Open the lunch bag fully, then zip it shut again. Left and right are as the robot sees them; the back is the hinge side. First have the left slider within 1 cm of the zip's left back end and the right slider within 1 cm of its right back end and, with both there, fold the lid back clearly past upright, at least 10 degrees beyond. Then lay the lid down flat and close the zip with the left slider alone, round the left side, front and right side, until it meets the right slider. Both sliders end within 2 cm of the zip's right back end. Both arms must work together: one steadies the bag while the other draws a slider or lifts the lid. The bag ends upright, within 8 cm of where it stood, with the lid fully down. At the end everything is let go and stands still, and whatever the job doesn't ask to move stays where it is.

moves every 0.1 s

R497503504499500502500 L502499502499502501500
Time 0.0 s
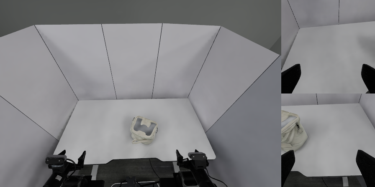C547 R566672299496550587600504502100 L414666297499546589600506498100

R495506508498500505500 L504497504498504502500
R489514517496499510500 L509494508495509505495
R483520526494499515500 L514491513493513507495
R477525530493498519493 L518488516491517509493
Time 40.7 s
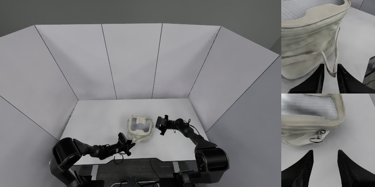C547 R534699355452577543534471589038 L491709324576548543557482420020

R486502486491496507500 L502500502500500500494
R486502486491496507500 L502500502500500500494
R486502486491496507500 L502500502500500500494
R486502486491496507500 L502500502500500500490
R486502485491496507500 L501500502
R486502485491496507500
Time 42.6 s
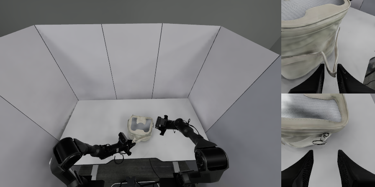C547 R534699354451577542533472590038 L491709325576548543557482420020

R489501487492497506500
R489501488493497506500
R489501488493497506500
R489501488493497506500
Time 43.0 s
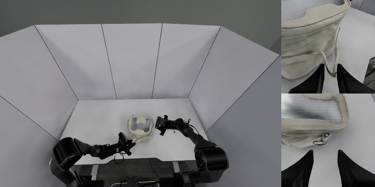C547 R533699354451577541533473590038 L491709325576548543557482420020

R490501488493497506500
R490501488493497505500
R489501488493497505500
R489501488493497505500
R490501488493497505500
R490501488493497505500
R490501488493496505500
R488503487492496506500
R486504487491495507500
R482507487489494508500
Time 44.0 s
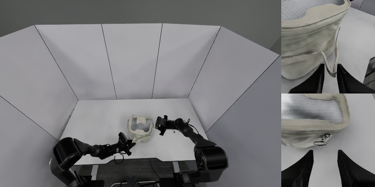C547 R533700354450577540533475591038 L491709325576548543557482420020

R479507487488493509500
R481505488489494508500
R482505488490494508500
R482505488491495507500
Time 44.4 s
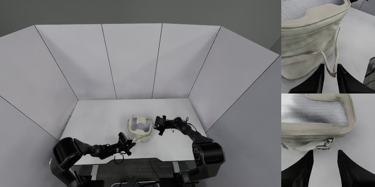C547 R530702354447577535532480593038 L491709325576548543557482419020

R482504489491495507500
R483504489492495507500
R484505491493496507500
R484504490494496506500
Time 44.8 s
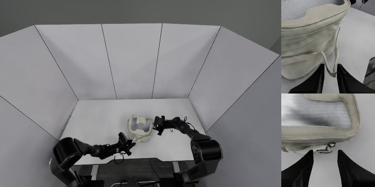C547 R529704355446577533531482593038 L491709325576548543557482420020

R485503490494497506500
R488501490494497505500
R488501489494497505500
R488500489494497505500
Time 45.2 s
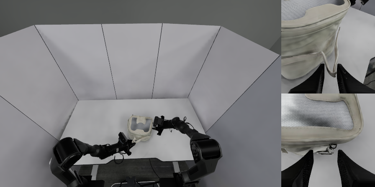C547 R528704355446577533531482593038 L491709325576548543557482420020

R489500489494497505500
R489500488494497506500
R489500488494497506500
R489500488493497506500
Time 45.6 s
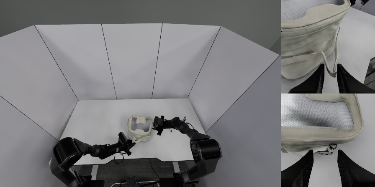C547 R528704355446577533530481593038 L491709325576548544557482420020

R489500488493497506500
R489500488493497506500
R489500488493497505500
R489500488493497506500
R489500488493497506500
R489500488493497505500
R489500488493497506500
R489500488493497506500
R488501488493497505500
R488502489493497506500
R488502489494497506495
R488502489494497505495
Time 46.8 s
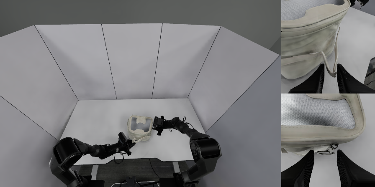C547 R528705355445577533530482594035 L491709325576548544557482420020

R488501489494497505495
R488501489494498505500
R489500489494498506495
R489500489493498506500
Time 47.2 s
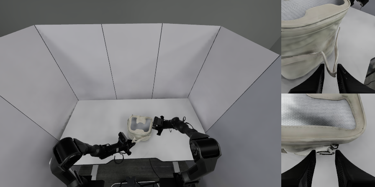C547 R528705355446577533530481593030 L491709325576548544557482420020

R489500488493498506500
R489500488493498506500
R489500488493497506500
R489500488493497506500
R489500488493497506500
R489500488493497506500
R489500488493497506500
R489500488494497505500
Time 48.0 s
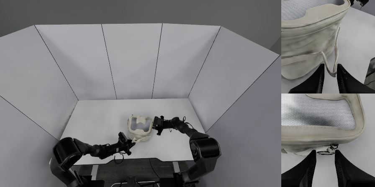C547 R528705355445577533530482594029 L491709325576548544557482420020

R490500489494498505500
R490500489495498504493
R490500489495497504493
R490500489495497504494
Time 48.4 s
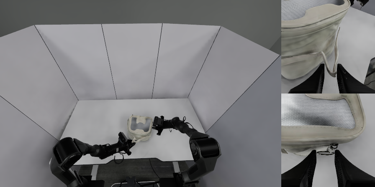C547 R527705355445577532531483594029 L491709325576548544557482420020

R490500489495497504504
R490500489495497504500
R490500489495497504490
R490500489495497504490
R490500490496497504490
R491500490496498503490
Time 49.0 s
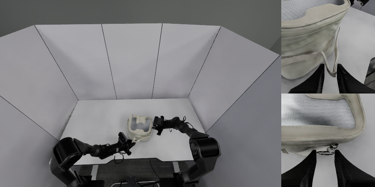C547 R527705355444577532531484594028 L491709325576548544557482420020

R491500491497498503490
R492500491497498503490
R492500491497498503490
R492500491497498503490
R492500491497498503490
R492500491497498503490
R492500491497498503490
R492500491497498502490
R492500492497498502490
R492500492497498502490
R492500492497498502490
R492500492497498502490
R492500492497498502490
R492500492497497502490
R492500492497497502490
R492500492497497502490
R492500492497498502490
R492500492497498502490
R492500492498497502490
R494500492498497500490
R495500493499497498490
R498500495500496494490
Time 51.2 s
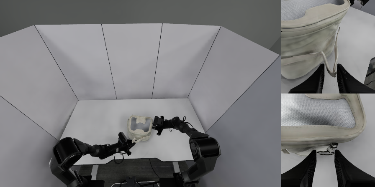C547 R527705355444577531532485594028 L491709325576548544557482420020

R501500496503495490490
R504499498505494485490
R508499501508492481490
R510498506510492479490
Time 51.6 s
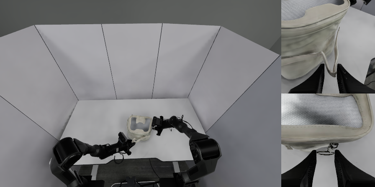C547 R528705354453583529527482595028 L491709325576548544558482420020

R511498508511492479490
R511497510511493480490
R511497512511492480490
R511497515511491482490
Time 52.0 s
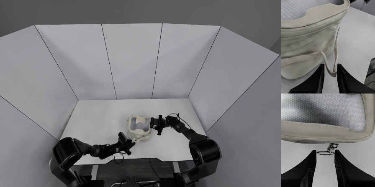C547 R530704355467589532516472595028 L491709325576548544558482420020

R510496517512490484490
R509496520513489487490
R508496524513489489490
R506496526513488491490
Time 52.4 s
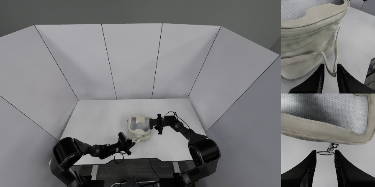C547 R531704356473590534502465594028 L491709326576548544558482420020

R505496529514487492490
R503496529515486493490
R502496531515486494490
R501496531514486496490
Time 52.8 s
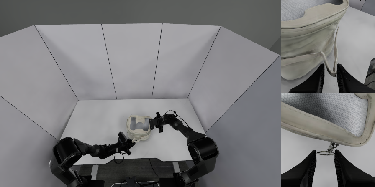C547 R530703361473589536486459590028 L491709326576548544558481421020

R500496531513487497490
R499496530513489497490
R499497529512491497490
R500497526511494498490
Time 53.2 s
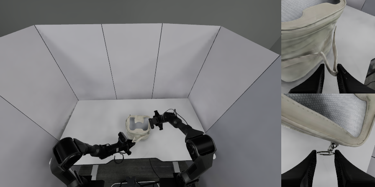C547 R528703365468587537475455586028 L491709326576548544558481421020

R501497524510495498490
R501497523509496498490
R500497523509496498490
R500498521508497498490
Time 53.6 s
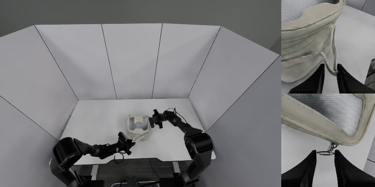C547 R528703368467587537471453583028 L490709326576548544558481421020

R500498519508497498490
R500498516507498498490
R500498514507499498490
R501499513506499498490
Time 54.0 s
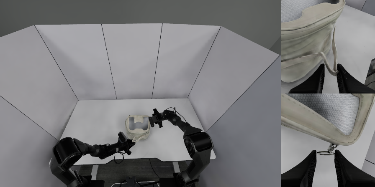C547 R527702369466586538470452582028 L490709326576548544558481421020

R501498512506499498490
R501499512506499498490
R501499511506499498490
R501499511506499498490
R501499511506499498490
R501499511506499498490
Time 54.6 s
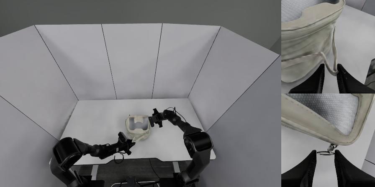C547 R527702370466586538470452582028 L490709326576548544558481421020

R501498511506499498490
R501499510506499498490
R501499507504500499490
R501499506503500499490
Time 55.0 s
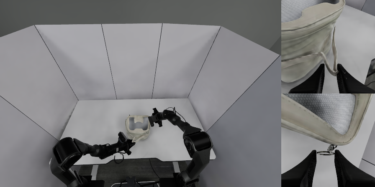C547 R527702371466585540469450581028 L490709326576548544558481421020

R501500504
R501500504
R501500504
R502499504
R502500504
R502500503
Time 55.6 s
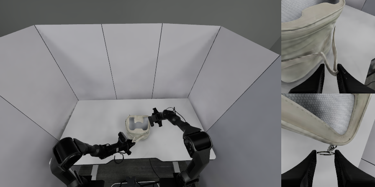C547 R527702372466585541469449580028 L490710326576548544558482421020

R502500503
R502500503
R502500503
R502500503
R502500502
R502500502
R502500502
R502500502
R502500502
R502500502
R502500503
R502500504 L500500499500501500490
R501500505 L500500499500502500490
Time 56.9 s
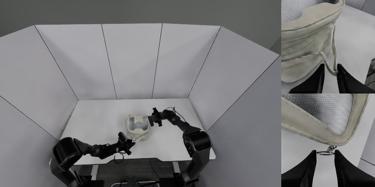C547 R527702372466585541469449580028 L490710326576548544558482421020

R501500505502500499490
R502500505 L500500500500503500490
R502500505502501499490 L501500500500504500490
R502500505 L501500500500504500490
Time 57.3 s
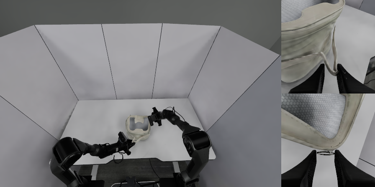C547 R526702374466584543469447579028 L490710325577548542555482419020

R502500506 L501499500500503500490
R503500506502501500490 L500499501500503500490
R505500507 L500500502
R506500508502502499490 L500500502500503499490
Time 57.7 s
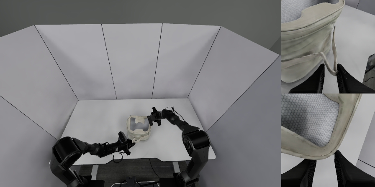C547 R525702374466584543468447579028 L490710325578548540553482417020

R506500509502503499490 L501499501500503499490
R505500510502503500490 L501499501500503499490
R505499509502503500490 L502499500500503499490
R505499509503503500490 L502499499500503499490
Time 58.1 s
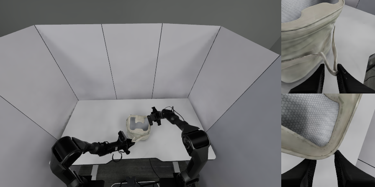C547 R525702375466584543469447579028 L490709326579548539552482416020

R506500508503503499490 L503500498
R506500508502503499490 L503500498
R506500508502502499490 L503499497
R505499508502502500490 L503499497
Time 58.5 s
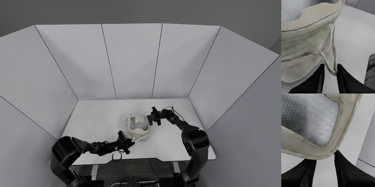C547 R525702375466584543469447579028 L490709326579549538552482416020

R505499508502502500490 L503500497
R506500508502502499490 L503499497
R506500508502503500490 L503499497
R506500507502503500490 L503500497
R506500507502503500490 L503499497
R506500507502503500490 L503499497
R506500507502503500490 L503500497
R506500507502503500490 L503500497
R506500507502503500490 L503499497
R505500507502502500490 L503499497
R505500507502502500490 L503499497
R505500507502502500490 L503500497
R506500507502502500490 L503500497
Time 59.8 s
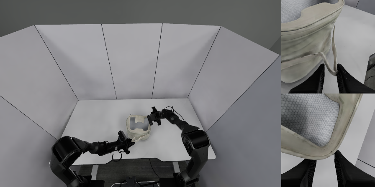C547 R525702375466584543468447579028 L490710326579549538552482416020

R505500507502503500490 L503499497
R505500507502503500508 L503499497
R506500507502503500500 L503500497
R505499507502502500500 L503499497
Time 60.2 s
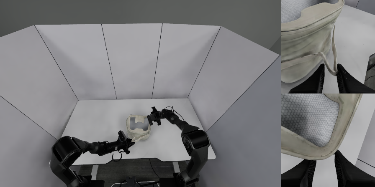C547 R525702375466584543469447579029 L490709326579548538552482416020

R505499507502502500500 L503499497
R506499507502502500500 L503500497
R506499507502502500514 L503499497
R506499507502502499500 L503499497
R506497506502502500496
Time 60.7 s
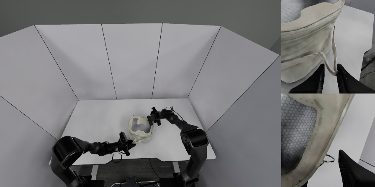C547 R526705376467584543469448579039 L492710323581548533545485412020

R504492505503502500491 L497499507498495499490
R503491504503502501500 L496499509497494499490
R503490504503502501500 L496499508497495499490
R503490503503502501500 L496499509497494498490
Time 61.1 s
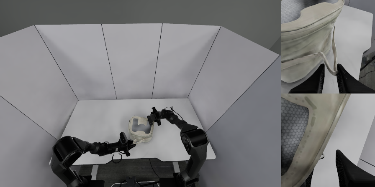C547 R526705376468584543469447579032 L492710323581548533545485412019

R503491503 L496499509497494498490
R506489503502501501505 L496499509497494499490
R508487502502501501505 L496499509497494499490
R513483499502502501505 L496499509497494499490
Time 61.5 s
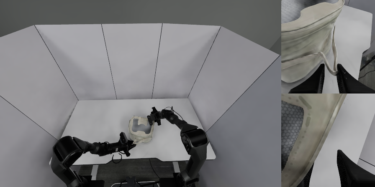C547 R526704376467584543469447579036 L492710322581548533544485412019

R517479496502503501500 L495499510497494499490
R517477486503509503506 L495499510497494499490
R515477478504513504505 L494499511497493498490
R511481471506519507509 L494499512497493498490
